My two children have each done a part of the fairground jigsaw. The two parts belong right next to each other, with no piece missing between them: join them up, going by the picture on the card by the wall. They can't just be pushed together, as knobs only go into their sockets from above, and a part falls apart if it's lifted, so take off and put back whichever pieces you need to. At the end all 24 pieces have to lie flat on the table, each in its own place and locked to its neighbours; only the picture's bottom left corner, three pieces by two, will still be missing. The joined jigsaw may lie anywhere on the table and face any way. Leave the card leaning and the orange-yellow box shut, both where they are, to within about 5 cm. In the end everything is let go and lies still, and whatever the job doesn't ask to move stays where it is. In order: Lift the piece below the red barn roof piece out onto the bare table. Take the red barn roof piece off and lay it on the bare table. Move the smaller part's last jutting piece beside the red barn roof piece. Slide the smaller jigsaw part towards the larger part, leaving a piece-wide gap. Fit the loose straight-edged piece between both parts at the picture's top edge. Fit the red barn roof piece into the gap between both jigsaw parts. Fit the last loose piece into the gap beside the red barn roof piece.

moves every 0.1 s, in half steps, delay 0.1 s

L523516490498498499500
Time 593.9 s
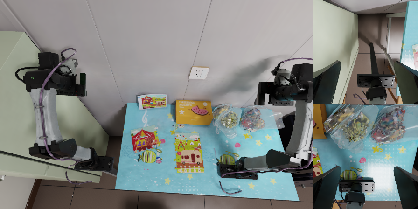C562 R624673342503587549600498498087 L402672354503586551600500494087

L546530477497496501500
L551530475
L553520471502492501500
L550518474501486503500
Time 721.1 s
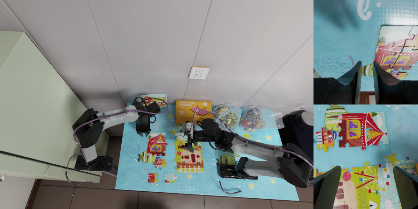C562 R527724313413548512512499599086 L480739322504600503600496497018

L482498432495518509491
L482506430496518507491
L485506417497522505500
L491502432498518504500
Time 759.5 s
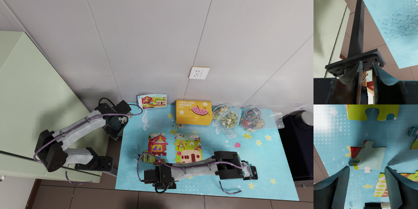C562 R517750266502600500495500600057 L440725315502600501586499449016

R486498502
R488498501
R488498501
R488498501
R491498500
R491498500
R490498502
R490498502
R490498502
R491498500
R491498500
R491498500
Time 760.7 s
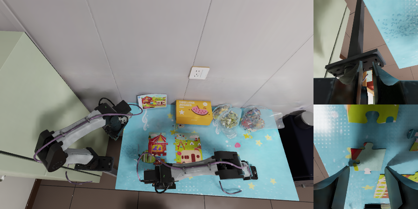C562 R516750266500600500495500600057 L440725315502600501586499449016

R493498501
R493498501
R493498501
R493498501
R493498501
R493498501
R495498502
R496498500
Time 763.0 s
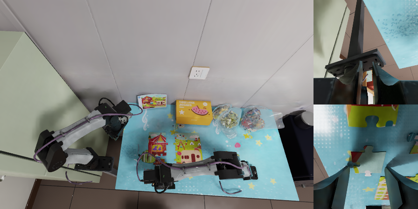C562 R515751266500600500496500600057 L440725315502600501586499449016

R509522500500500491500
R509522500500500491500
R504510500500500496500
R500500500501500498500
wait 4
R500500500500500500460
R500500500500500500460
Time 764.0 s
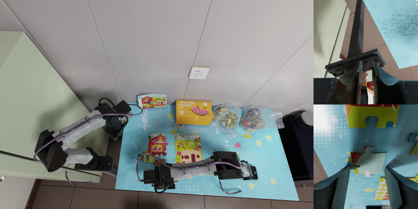C562 R515751266500600500497500600051 L440725315502600501586499449016

R500500500500500500460
R500500500500500500460
R500500500500500500460
hold
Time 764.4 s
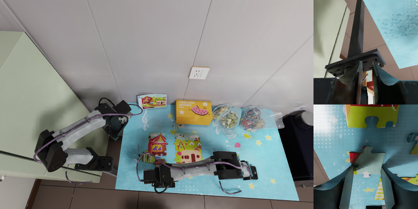C562 R515751266500600500497500600044 L440725315502600501586499449016

R500482500
R500466500
R500440500
R500420500
R508424529
R517434558
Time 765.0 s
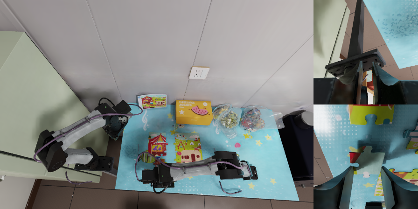C562 R514747266500600500497500600044 L440725315502600501586499449016

R522446575
R522454588
R520458587500494500490
R520458587500492500490
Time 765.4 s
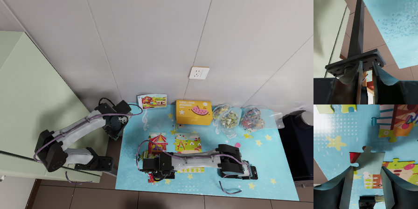C562 R515742277501600500501500600044 L440725315502600501586499449016

R519458589499490502490
R518458591499490502490
R514456591500490504490
R510460564500490504490
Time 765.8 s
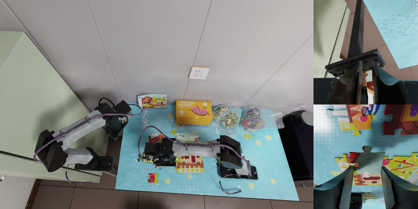C562 R517741291502600500502500600044 L440725315502600501586499449016

R511464565501490503490
R513468570500488500490
R515470587500490500490
R519480598500492500490
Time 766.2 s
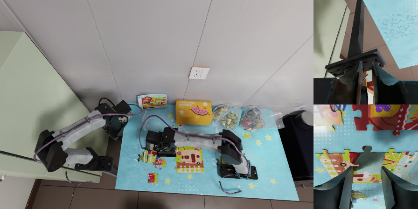C562 R518737302499600500501500600044 L440725315502600501586499449016

R523492593499492497490
R522504579498490495490
R510520566498490495490
R503530556498490495490
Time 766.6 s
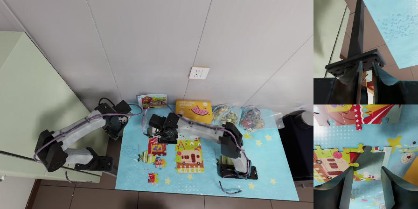C562 R519735318496600502502498600044 L440725315502600501586499449016

R501528537498490495490
R496526525499490497490
R491524518502492501490
R486528518503494504490
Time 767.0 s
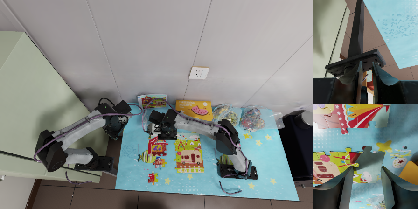C562 R520739322499600501500499600044 L440725315502600501586499449016

R484534518503496504490
R486538518
R490536515
R494532512501496503490
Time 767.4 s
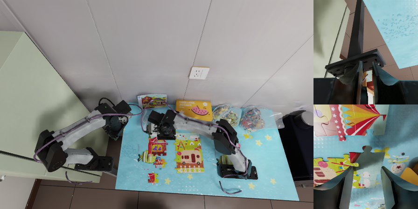C562 R517742324497600502499498600044 L440725315502600501586499449016

R495530513
R496532512
R499528511
R500528509
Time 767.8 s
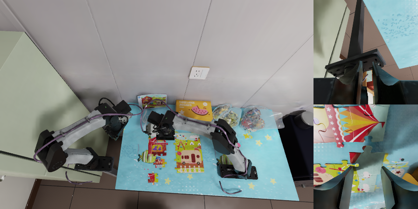C562 R516744324495600503499497600044 L440725315502600501586499449016

R503530508
R505530507
R506528505
R508526506
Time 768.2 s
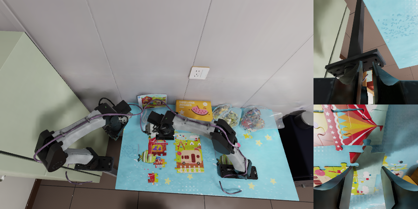C562 R516744325494600503499497600044 L440725315502600501586499449016

R508524506
R506522505
R504516505
R503514504
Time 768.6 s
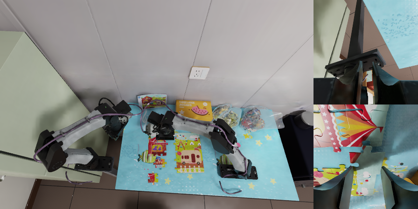C562 R516746325495600503499497600044 L440725315502600501586499449016

R505514503
R504514502
R505514503
R505512503
R505512503
R504512502
R505512503
R505512503
R505512503
R508516502
R512520502498498495490
R513520500497498494490
R511516501497500494490
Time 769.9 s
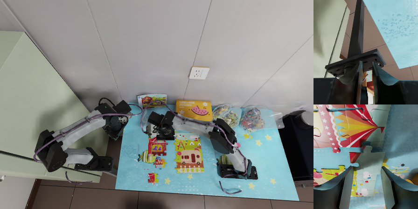C562 R517747325496600502498498600045 L440725315502600501586499449016

R508512502
R508510502
R506504501
R504502500
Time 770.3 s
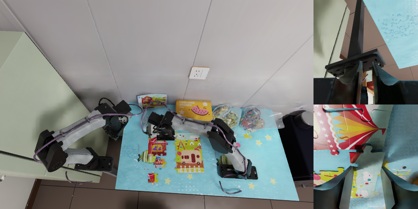C562 R517749325497600502498498600045 L440725315502600501586499449016

R504502500
R504502500
R504502500
R504502500
R504502500
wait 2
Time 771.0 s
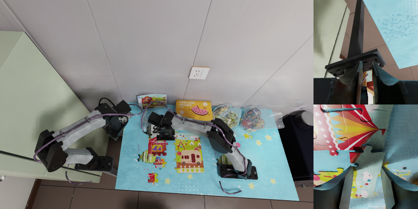C562 R518749325498600501499499600045 L440725315502600501586499449016

hold
hold
R503500499
R504502500
R504502500
R503502499
R504502497
R504502497
R504502497
R504502497
R504502497
R504502497
R504502497
hold
R504502497
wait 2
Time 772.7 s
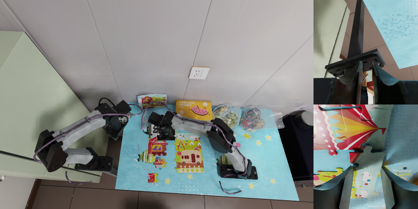C562 R518750325498600501498499600045 L440725315502600501586499449016

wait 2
R500502500500498500490
R500504500499496497490
R503512499
R504518497498498495490
R505522496497500494490
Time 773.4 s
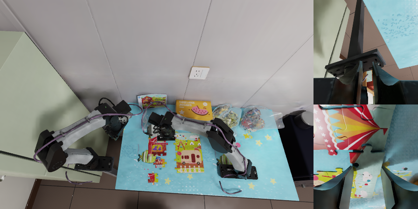C562 R519751325499600501497499600045 L440725315502600501586499449016

R505524496497500494490
R505520496497500494490
R505520496497500494490
R505520496497500494490
R501510498499500497490
R498500499500500500490
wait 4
R496500498
R492498498501502503490
R492496498
R492498498
R492498498
R492498498
R492498498
R492498498
R494498499
R494498499
R494498499
R496498500
R495498502
R495498502
R496498500
R494496499
R492498498501504503490
R493498501
R493496501
R493496501
R493498501
R493496501
R493496501
R493496501
R493498501
R493496501
R493498501
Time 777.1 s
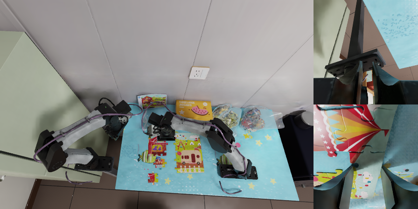C562 R519751325500600500498500600044 L440725315502600501586499449016

R493496501
R493496501
R493498501
R493494501
R492492503
R492492503
R492492503
R492492503
R492492503
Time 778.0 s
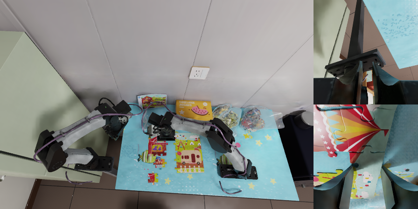C562 R519751325500600500499500600044 L440725315502600501586499449016

R495494502
R497494501
R498496499
R498496499
R498496499
R498494499
R498496499
R498496499
R498496499
R498496499
R498496499
R498496499
R498496499
R501496498500498500490
R501496498
R501496498
hold
R501496498
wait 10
R503504499499500497490
R504512497
R504512497
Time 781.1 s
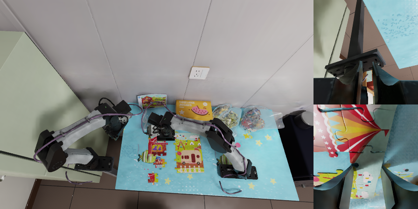C562 R518751325500600500499500600044 L440725315502600501586499449016

R505516498497500496490
R505520498
R505520498
R505520498
R503512499
R502504501500502500490
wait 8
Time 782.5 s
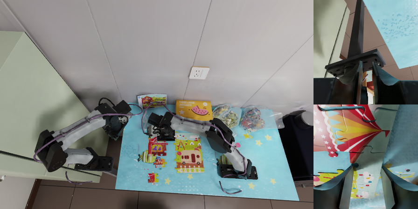C562 R519751325500600500498500600044 L440725315502600501586499449016

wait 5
R495498504
R496494507
R496494507
R495494506
R495494506
R495494506
R495494506
R495494506
R495494506
R497496505
hold
R507504499
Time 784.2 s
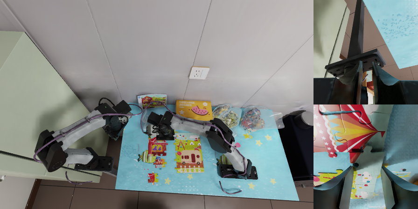C562 R517750325498600501498499600044 L440725315502600501586499449016

R508504497
R505504498
R505504498
R504504500
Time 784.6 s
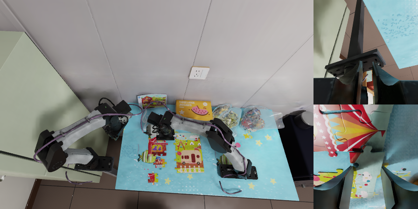C562 R517750325499600501498499600044 L440725315502600501586499449016

R505506498
R504506500
R504506500
R505506498
R506504497
R506504497
R506504497
R506504497
R505504498
R506504497
R505504498
R505504498
R505504498
R505504498
R505504498
R505504498
R505504498
R505504498
R504502500
R502498501
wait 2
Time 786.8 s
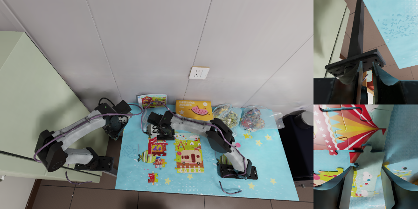C562 R518750325500600500498500600044 L440725315502600501586499449016

hold
hold
R496500503
R496500503
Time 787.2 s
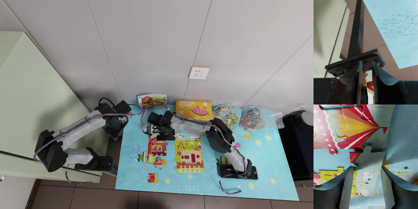C562 R518750325500600500498500600044 L440725315502600501586499449016

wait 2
R500508500
R504516497499500497490
R504516497
R504522497497500496490
R504522497497500496490
R504518497
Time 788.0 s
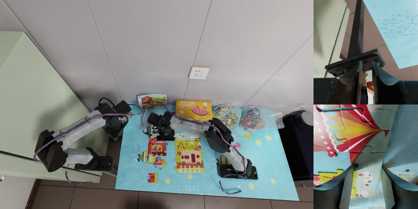C562 R519751325501600499499501600044 L440725315502600501586499449016

R504520497
R504520497497500496490
R501512498499500497490
R500504500500500500490
R500506500
R500506500
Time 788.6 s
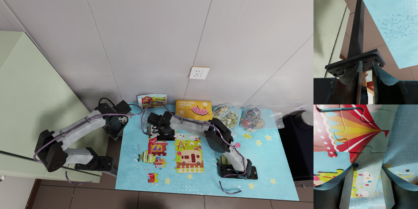C562 R519751325502600499499501600044 L440725315502600501586499449016

R500506500
R500506500
R500506500
R500506500
R500506500
R500506500
R500506500
R500506500
R500506500
R500506500
R500504500
R500504500500500500514
R500506500500500500514
R500504500500500500512
R500504500
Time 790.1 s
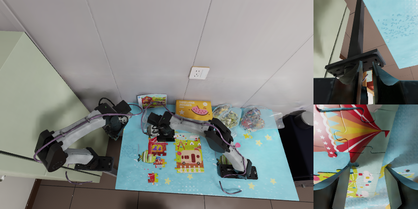C562 R519751325502600499499501600057 L440725315502600501586499449016

R500504500
R500504500
R500504500
R500504500
R500504500
R500504500
R500504500
R500504500
R500504500
R500504500
hold
R501504498
R501504498
R501504498
R501504498
R501484498
R501466498
R500442500
R500416500
R492416480502512501500
R489428460500526500500
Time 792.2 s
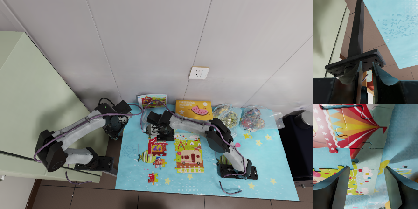C562 R518748325502600499499501600057 L440725315502600501586499449016

R489442440500536500493
R480440431502542501493
R472438424503546504492
R470436423503548504500
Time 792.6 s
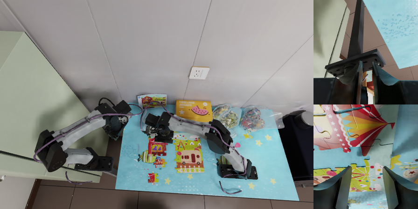C562 R517747319503600498514501599050 L440725315502600501586499449016

R471434426502552505493
R468432427503554506495
R470434423503556506494
R467432422503556506500
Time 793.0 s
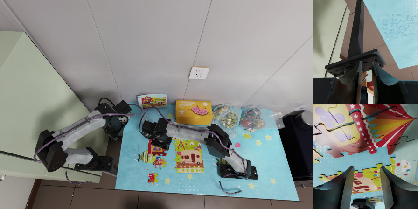C562 R513746309504600498536500593042 L440725315502600501586499449016

R467432420503556506494
R465430421503558506495
R467434420503560506493
R467436420503560506500
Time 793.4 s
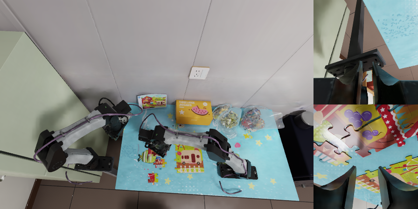C562 R508744298503600499558499581035 L440725315502600501586499449016

R470438419502560505494
R469438421503560506500
R469440421503558506500
R471442422502558505500
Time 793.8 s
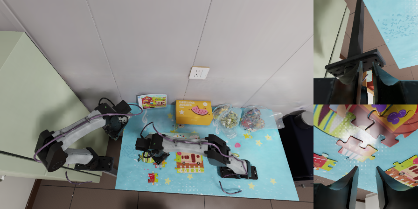C562 R504743287503600499578498563028 L440725315502600501586499449016

R470442423502558505500
R470444428503556504500
R474450430503556504500
R476456429502554501500
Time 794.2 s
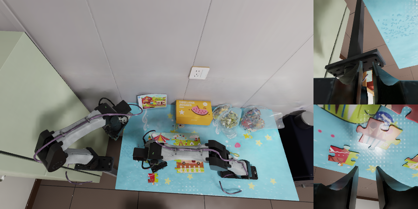C562 R499741276501600500591499541028 L440725315502600501586499449016

R482466430501552498500
R479468433502552501500
R480486442500546500500
R481502450501540498500
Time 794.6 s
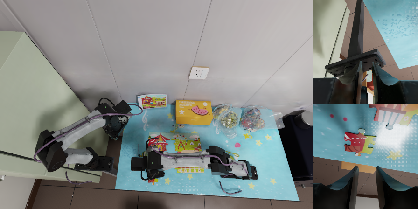C562 R495739266499600500598501519028 L440725315502600501586499449016

R484500467501528498500
R483498477501518503500
R481492485502512505500
R479496489503506508500
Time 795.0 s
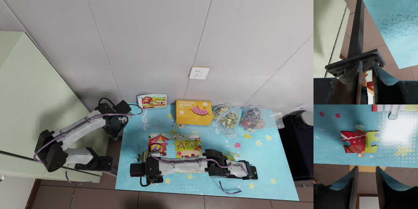C562 R494743262502600500600498506028 L440725315502600501586499449016

R481504488501504507500
R484508487502502505500
R490508488
R493508487
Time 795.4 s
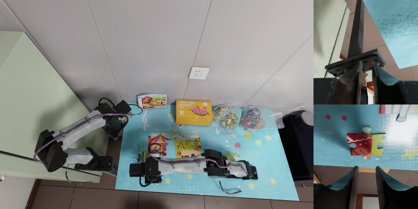C562 R492745262500600500600500505028 L440725315502600501586499449016

R495508488
R495508488501500503500
R498504487
R497500489
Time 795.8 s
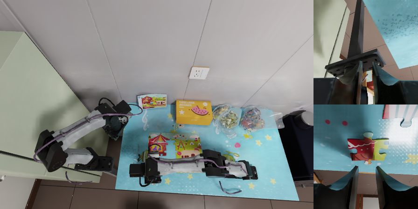C562 R492748262500600500600500504028 L440725315502600501586499449016

R495496488
R495494488
R498494487
R499492488
